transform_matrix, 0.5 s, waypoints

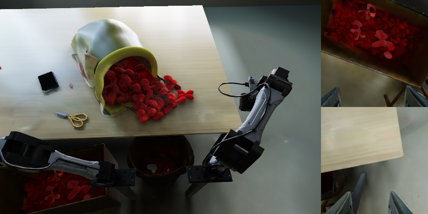R 219 -377 252, 33 -5 -94, -17 -98 0, 38. L 48 685 138, 15 9 -99, 55 -84 1, 63. Camera -189 17 898, 55 -3 -83, -4 -100 0
right matrix: 0.929 -0.174 0.328 0.219 -0.165 -0.985 -0.053 -0.377 0.332 -0.005 -0.943 0.252; gripper: 0.038
left matrix: 0.823 0.549 0.146 0.048 0.542 -0.836 0.090 0.685 0.171 0.005 -0.985 0.138; gripper: 0.063

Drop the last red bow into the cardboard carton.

done
